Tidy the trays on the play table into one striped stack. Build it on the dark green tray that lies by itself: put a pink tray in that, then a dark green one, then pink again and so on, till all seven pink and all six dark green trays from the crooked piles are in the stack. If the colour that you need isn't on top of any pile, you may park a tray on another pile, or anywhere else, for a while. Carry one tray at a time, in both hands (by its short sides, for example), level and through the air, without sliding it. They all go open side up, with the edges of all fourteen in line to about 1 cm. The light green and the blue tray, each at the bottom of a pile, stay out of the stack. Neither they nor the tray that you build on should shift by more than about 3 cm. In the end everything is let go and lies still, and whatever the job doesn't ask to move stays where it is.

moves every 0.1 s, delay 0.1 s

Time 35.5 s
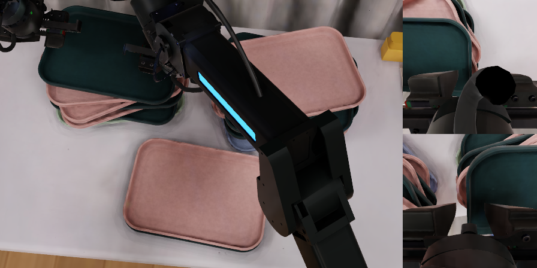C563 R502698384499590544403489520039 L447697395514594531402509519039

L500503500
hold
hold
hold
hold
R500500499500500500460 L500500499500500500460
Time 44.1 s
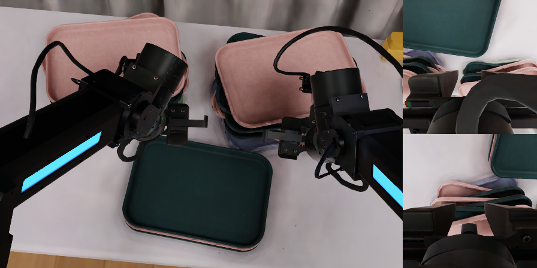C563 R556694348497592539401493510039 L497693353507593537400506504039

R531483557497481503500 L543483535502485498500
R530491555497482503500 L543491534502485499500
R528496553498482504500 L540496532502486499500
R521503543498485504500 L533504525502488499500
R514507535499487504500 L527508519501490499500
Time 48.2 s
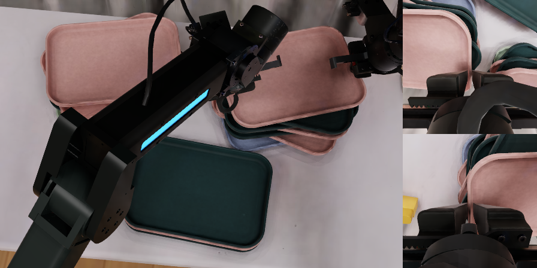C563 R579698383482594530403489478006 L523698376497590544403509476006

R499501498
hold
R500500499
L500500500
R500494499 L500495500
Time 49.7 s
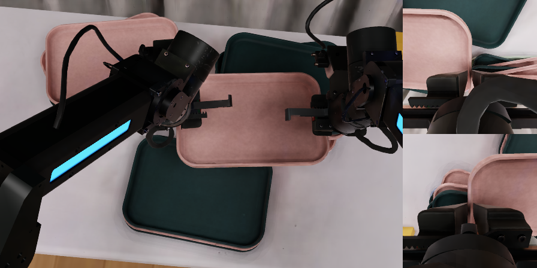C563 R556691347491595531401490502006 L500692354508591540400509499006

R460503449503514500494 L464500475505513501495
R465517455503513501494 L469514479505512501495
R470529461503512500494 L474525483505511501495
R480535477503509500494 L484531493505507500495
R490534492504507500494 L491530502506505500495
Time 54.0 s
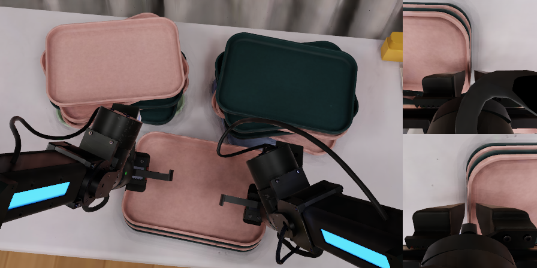C563 R539713325498594535402490520023 L483713341513590542402506517024

R495486502501500503507 L507486500500501496506
R501472509 L511472506501501497500
R506461517 L515461512501500497500
R520460533 L528461525501501497500
R531467542 L536468535
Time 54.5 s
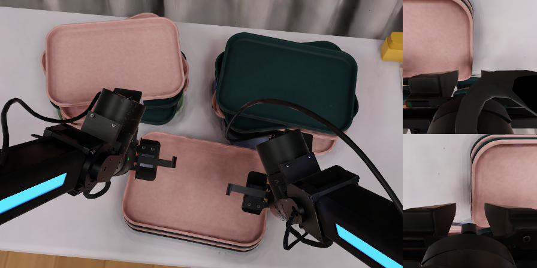C563 R542704328497594534403490521039 L486703345514590542402506518039

R539474551501500500500 L543477542
R539478553 L544482543
R541482555501500500500 L545486544499500499500
R541485556 L545488545
R539489553 L543494542499501498500
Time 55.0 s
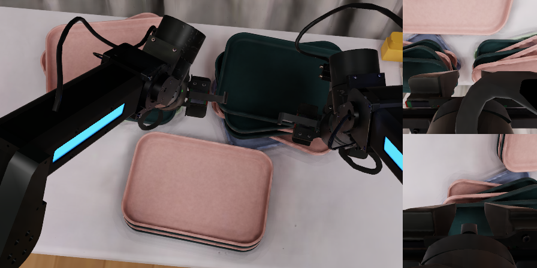C563 R564694354499594533403490523039 L508693370515589542402507520039

R536493550 L540498538
R528499541 L533505529
R522504533501500501500 L528510521
R511507521 L518512511
R504507513 L510512504
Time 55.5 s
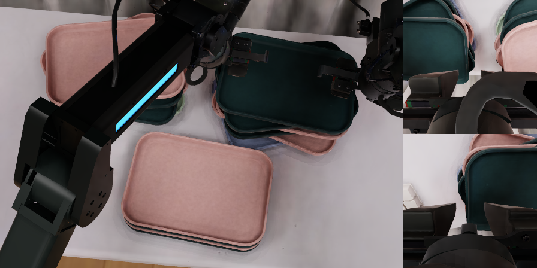C563 R577696369499595532403491523039 L521695384516590542402507521039

R499501509503500501500 L506505501
R499496509504500501500 L506500501
R499495508504500501500 L506498501
R499495507503500501500 L506498501
R499495507503501501500 L506498501
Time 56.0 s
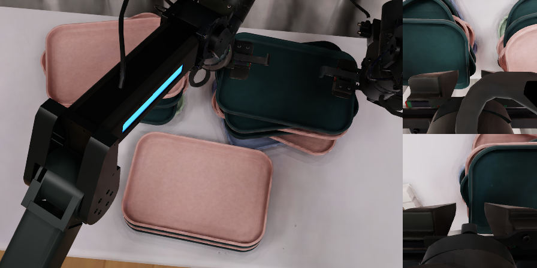C563 R578698370498595531403491523039 L521698384515590540402507521039

R499495507503501501500 L506497502
R500495506 L506498501
R500496504 L504499500
R500498502 L502501499
hold
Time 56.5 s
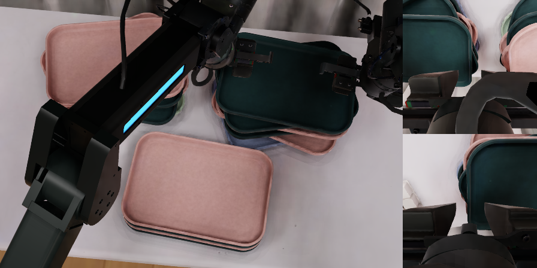C563 R577697372498594534403490523039 L523697384516590541402508520039

hold
hold
R500506501 L500508500
R500513501 L500515500499500500500
R500516500 L500515500
R500516499 L500511500
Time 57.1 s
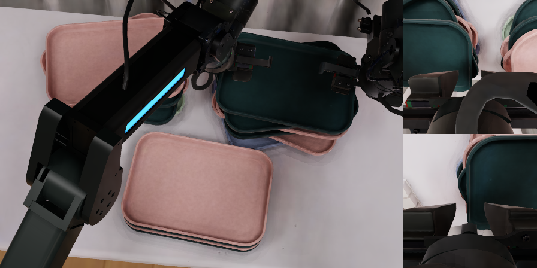C563 R578699372498594535403489523039 L523700384516590540402508520039

R500510499 L500505501
R500506499
R500503499
R500503498
R500503498
R500503498
R500503499
R500502499
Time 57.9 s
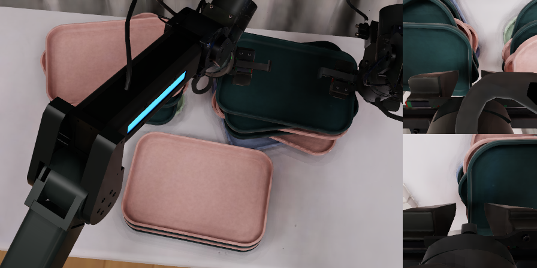C563 R578701372498594534403489523039 L523702384516590540402509520039

hold
hold
hold
R500500499500499499460 L499500500500500500461
R500500499500499499460 L499500500500500500461
R500500500500500499474 L500499500500500500475
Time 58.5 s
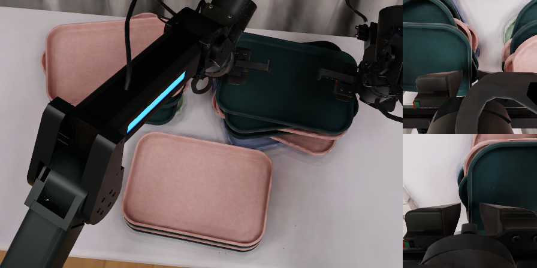C563 R578702372498594534403489523016 L523703384517590540402509520015

R499499501501500500494 L499499500500500501494
R500498501501500500494 L499499499500500501494
R500498501501500499494 L499499500500500500494
R500493501 L499494500
R500488501 L499489500
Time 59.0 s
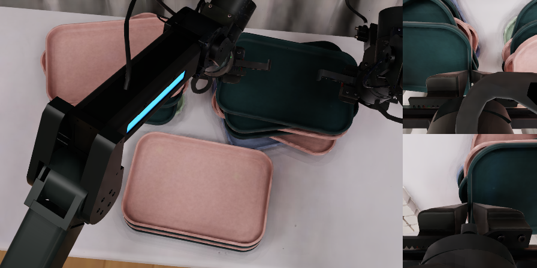C563 R577702372498594534403489523006 L523702384517590540402509520006

R493480493 L492481491
R486474485 L485475483
R473476470501499500494 L472476469
R465482459 L465482458
R459489453 L459488452502500501494
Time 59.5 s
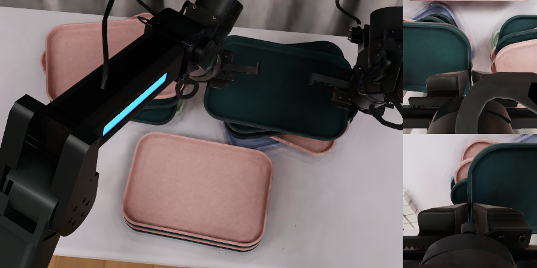C563 R570694363497594533403489522006 L515695374517591539402510519006

R457491454 L458490453503500501494
R457496453 L457495452503500501494
R458499452502501499494 L457498452503500501494
R461509455 L460509456503500500494
R463518458502501500494 L462516459503501500494
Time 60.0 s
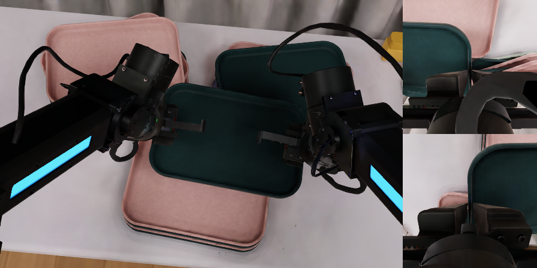C563 R549693338497594533403489521006 L494694349516591539402509517006

R474527472 L474525473503501500494
R485530484 L484527486504501501494
R495523496502502499494 L494520498504501500494
R499516500 L498513503504501501494
R502507503 L500504506504501500494
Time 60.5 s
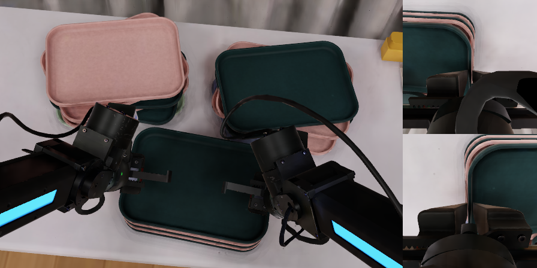C563 R539706327496594534403489520006 L484706337516591539402510517006

R502502502 L500500504503501501494
R502500501 L500497504
R502500501 L500497503
R502500501 L500497503
R502500501 L500497503
R502500500 L500498502
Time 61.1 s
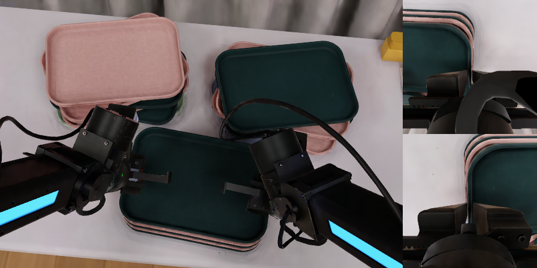C563 R539706327496594534403489521006 L484707338516590540402509518006

R502500500 L500498502
hold
hold
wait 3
R501504500 L499504500
R501509501499499499494 L499509500499499500494
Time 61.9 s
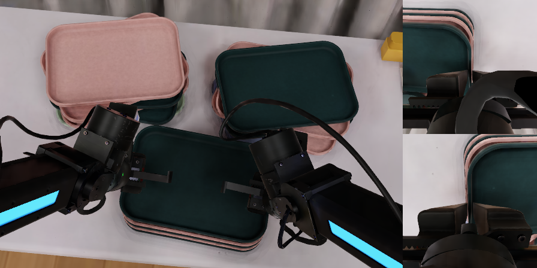C563 R539706327497594535403489521006 L484707338515590541402508518006

R501510500 L500510500
R502508500 L500509500
R502505499 L500506499
R501503499 L500504499
R501502499 L499503499
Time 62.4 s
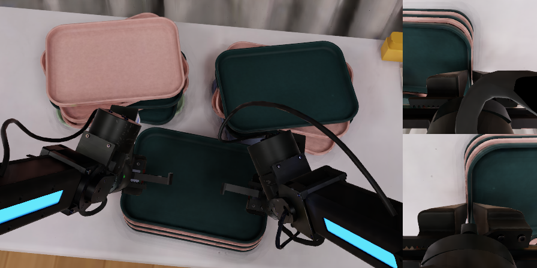C563 R539709328497594534403489521006 L484709339515590541402508518006

L499503499
L499503499
L499503499
L499502499
L499502499
L499502499
hold
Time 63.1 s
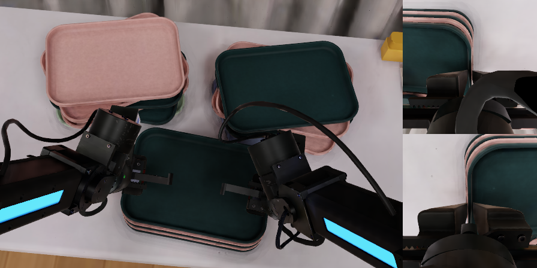C563 R539709328497594535403489520006 L484709339515590541402508518006

hold
hold
R500500499500500500534 L499500499500500500534
R500499500500500500534 L499500499500500500534
R499493500500501501526 L501494498499500500526
R496486503501501502507 L505487499500501498507
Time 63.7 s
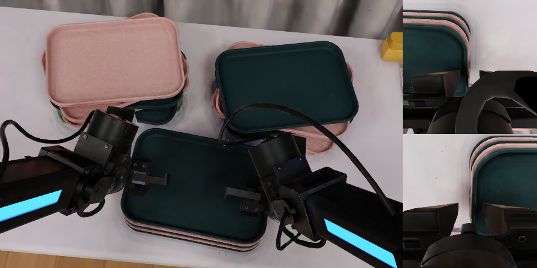C563 R540710326499594533402492520036 L483710339514590541402507517036

R492475511502500503500 L500475504
R488467518502499503500 L496468509500500498500
R477468535503496503500 L484469522499497499500
R470474547503494503500 L476476530497495499500
R464482555503492503500 L469483535496494499500
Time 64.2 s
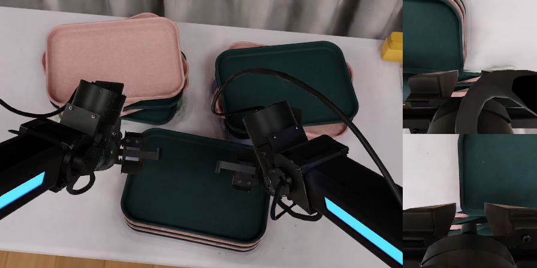C563 R534698339498593536402492516039 L476697348511590542401508510039

R461485557503492503500 L469487536496495499500
R460487558503492503500 L469489537496495499500
R460488558502491503500 L470490538496495499500
R460490558502491502500 L470492538496494499500
R459492557502491502500 L470493538496494499500
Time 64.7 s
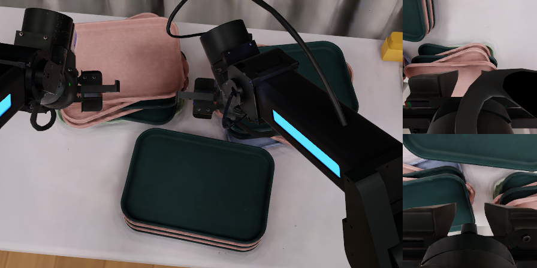C563 R518693368493592540400491502039 L459692368506592538400507497039

R461496552502491503500 L473497535497495498500
R464500548502492503500 L475500533497495498500
R470506537501494502500 L482507525497497498500
R475511527500495502500 L487511519497498498500
R483513514499496503500 L496512510
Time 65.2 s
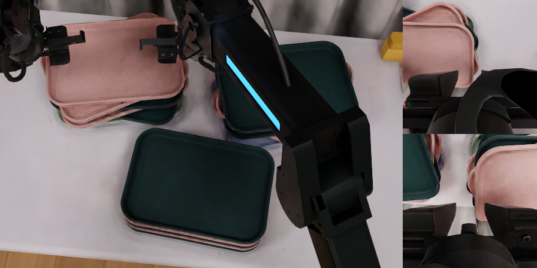C563 R505694390489590542401492491039 L446694384502594535401507486039

R489512505499498503500 L501511505
R492505502500499503500 L505505502
R492500503501500504500 L505501503
R492498503501500504500 L505499502
R492498503501500504500 L505499502
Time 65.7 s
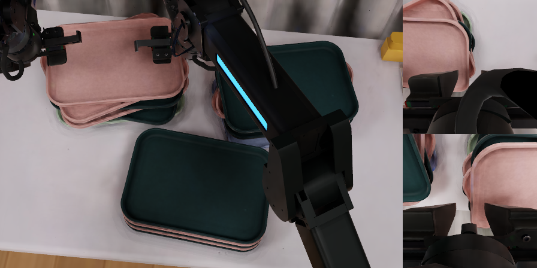C563 R504697391489591541401492490039 L445697384502594533401507486039

R493498502501500504500 L505499502
R493499502500500504500 L505499502
R494499502 L504499502
R496498501 L503499501
L502499500
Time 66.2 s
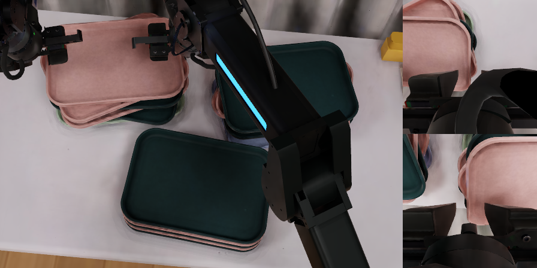C563 R503697392486590541401490489039 L446697385503594534401508487039

hold
hold
hold
hold
hold
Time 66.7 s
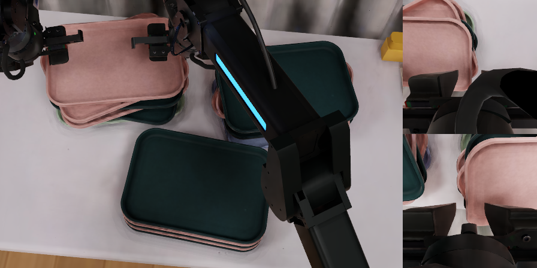C563 R502697392486590541401489489039 L447697385504594534401508487039

R502507500 L501507501
R503514501 L501514501
R503513502 L501515501
R502506505 L500513500
R501501504 L499506501
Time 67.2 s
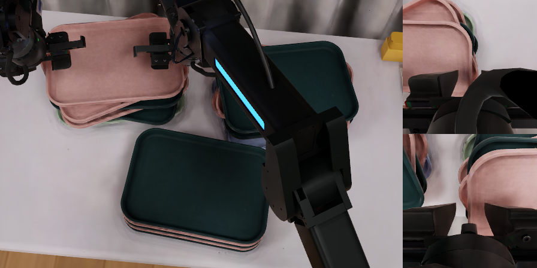C563 R503702391486591539401489490039 L447701385504594534401508487039

R501499503 L499503501
R502499501
R502498501
R502498501
R502499501
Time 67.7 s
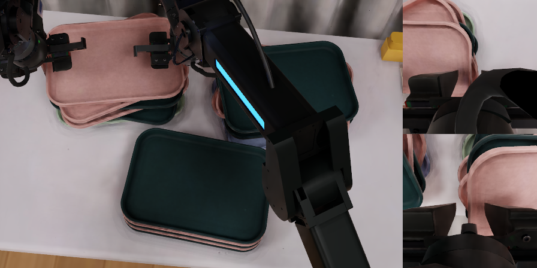C563 R503703392485590540401489490039 L447702385504594534401509487039

R502499501
R502499501
hold
hold
hold
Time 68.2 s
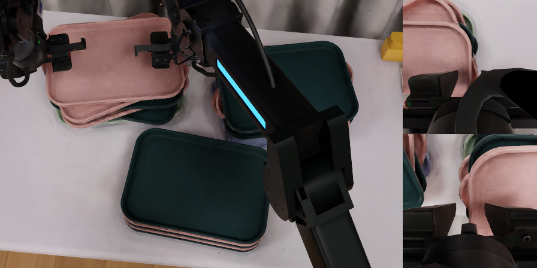C563 R503703392485590540401489490039 L447702385504594534401509487039

hold
R500499500501501499460 L500500500501500500460
R500499500501501499460 L500500500501500500460
R499500500500501500474 L500499500500500500475
R500501500500500500494 L498498500500500502494
R500501499500500500494 L499499499500500502494
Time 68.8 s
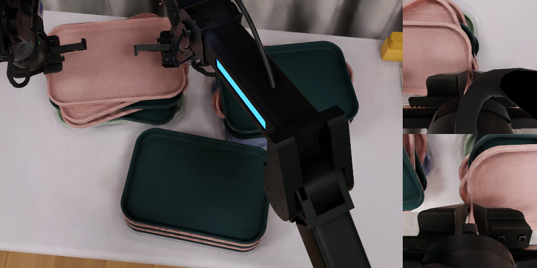C563 R503702392486590541401489490006 L447702385505594534401510488006

R500501500500500500494 L499500499500500501494
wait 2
L499499500
R500499500 L499498500
R500495500 L499494500
R500490500 L499489500
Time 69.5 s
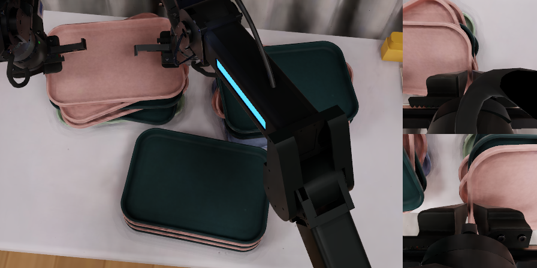C563 R503702392486590541401489490006 L447702385505594534401509488006

R506483491500502500494 L504482494
R512478482500503499494 L510477487500502501494
R522478467501505499494 L520478477501505501494
R529481456502507499494 L527481470502506501494
R533487448502508499494 L532487465502508500494
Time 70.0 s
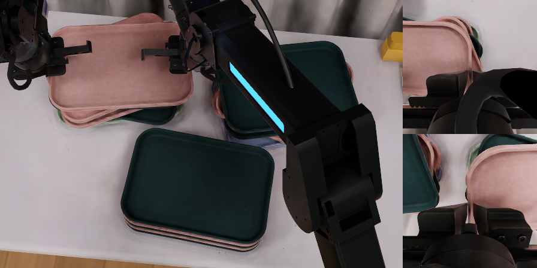C563 R508695381487591540401488494006 L452695377505595532401508492006

R534489448503509499494 L533490465503508500494
R534493447503509499494 L534494464503508500494
R534495446503509499494 L534496464502508500494
R534500446503509500494 L534500464502508500494
R534502446503509499494 L535504463502508500494
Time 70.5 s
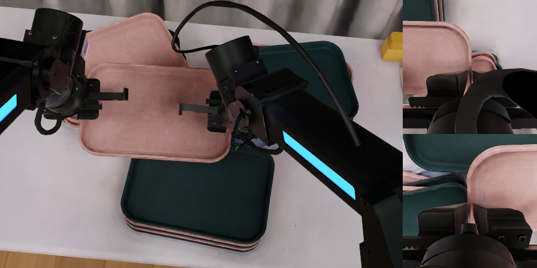C563 R524693354493591542401489508006 L468692357510594532401508506006

R532508448503508499494 L533510464502507500494
R530512452503508499494 L531513467502507500494
R523517463502506499494 L524518475502505500494
R518519474502504499494 L518521483502503500494
R510516488503503499494 L510518493
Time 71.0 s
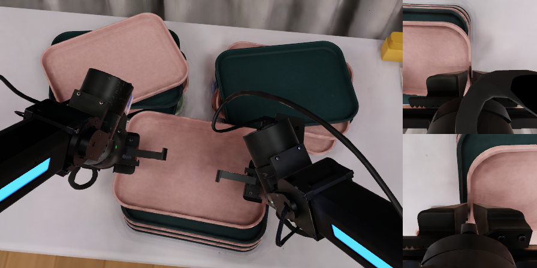C563 R538701329498591542403489519006 L483700338514594531402509517006

R506511496503502499494 L505513500
R503504501 L501506503
R502500501 L500502502
R501498501 L500500502
R501498501 L499501502
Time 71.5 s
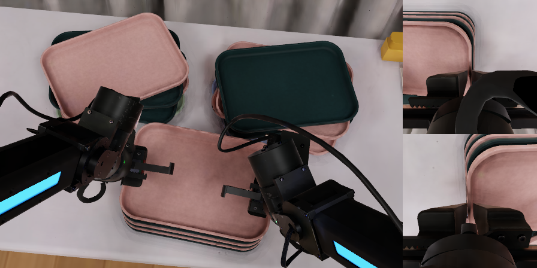C563 R539704327499590544403489521006 L484703338514594532402509519006

R501499501
R502499501
hold
hold
hold
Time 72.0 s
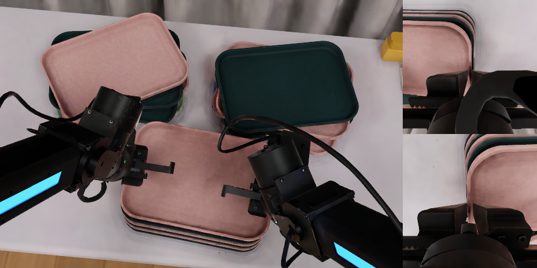C563 R539704328499589545403489521006 L485703338515593532402509519006

hold
R499504500 L497505500
R498509501499499500494 L496509499499499501494
R498510501 L496510499
R499508501 L497508499
R500504500 L498505500
R500503500 L498502500
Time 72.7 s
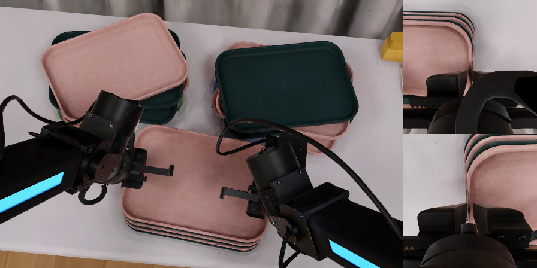C563 R539706328499590544403489520006 L484706338514594532402509518006

R500502500 L498502500
R500502500 L498502500
R500502500 L498502499
R500502500 L498502500
R500502500 L499502500
L499502499
R500502499 L498502499
R500502499 L498502499
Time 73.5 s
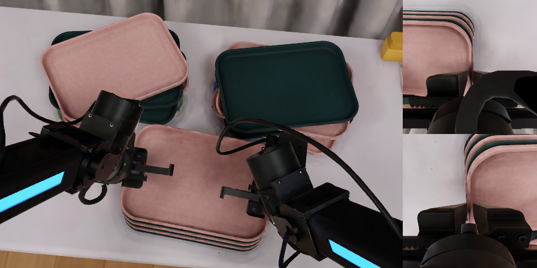C563 R539706328499589545403489520006 L484706338514594532402509518006

R500502499 L499502499
R500502499 L499501499
R499502498 L499501499
R499501498499500500534 L498501498499500501534
R500500498499500500534 L498501498499500501534
R501495498499500500526 L501494497499501499526
R498487498499499502507 L509485497499502495507
R502474506499498502500 L517472501499502494500
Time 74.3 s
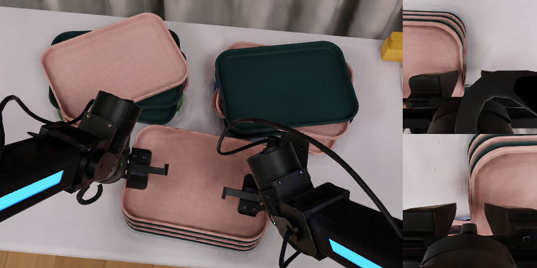C563 R540705328501590544403491521039 L480707338508594532401503515039

R506465515499497502500 L523461510500500494500
R519471532498493502500 L535466521500497494500
R529482543496490502500 L542478528499494495500
R536492552496487501500 L548490533499492495500
R534496555496485502500 L548494534499490495500
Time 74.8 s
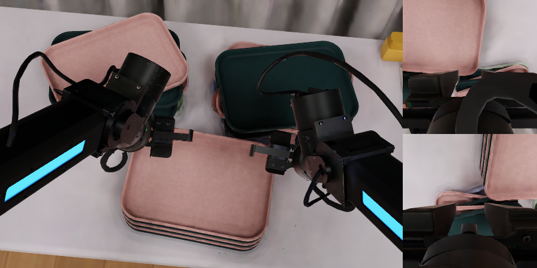C563 R553695345498591541401491515039 L493696350506594534400504508039

R534499557496485502500 L550496536499490495500
R534499557496485502500 L550497536499490495500
R531501553497486503500 L548499533498491495500
R528503549497487503500 L545501529498491495500
R520506539497489503500 L538504522498493496500
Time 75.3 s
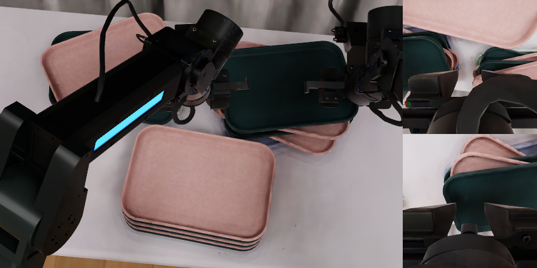C563 R574697373492593535400492498039 L513697370502593536400505492039

R514508531497490503500 L532507516498494496500
R505508518498493504500 L522507508497497496500
R499508509499495504500 L516507502498498496500
R494503504500497504500 L512502498498500496500
R492498503500498503500 L511498497499501496500
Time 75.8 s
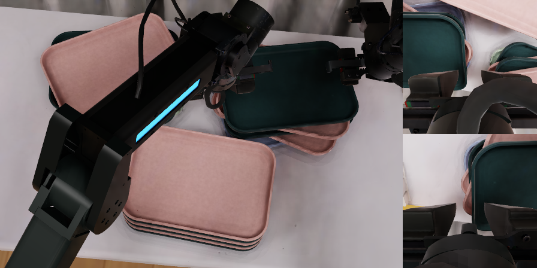C563 R580701381489594531401492490039 L520702375499594535401505485039

R492496502501499503500 L511496497499501495500
R492496502501499503500 L511496497499501495500
R492497502501499503500 L511494498499501495500
R492496502501499503500 L512495497499502495500
R493496502501499503500 L509497497499502496500
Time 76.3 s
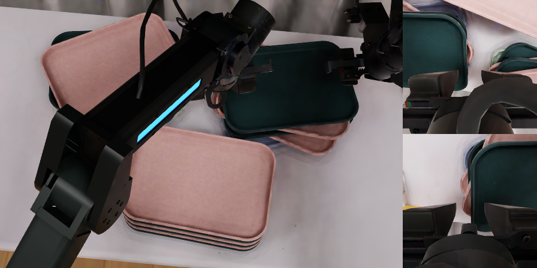C563 R579701382488594531401491489039 L521701375501594535401506485039

R496497501 L506499498
R498498501 L503497500
L502496501
L501497500
L500498500
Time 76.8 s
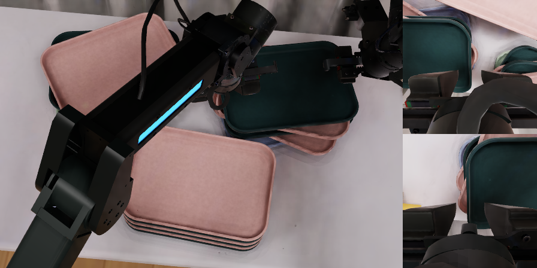C563 R578701382486594531401490488039 L522701375503594534401508486039

hold
hold
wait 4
R500507500 L500506500
R500514500 L500513500500499500500
R500517500 L501514501
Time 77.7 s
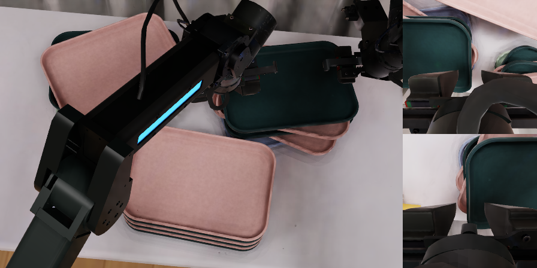C563 R578701382486594532401489488039 L522702374503594534401508486039

R500516500 L501513501
R501510501 L500510500
R501506501 L499508499
R500504500 L500506500
R500503500 L499506499
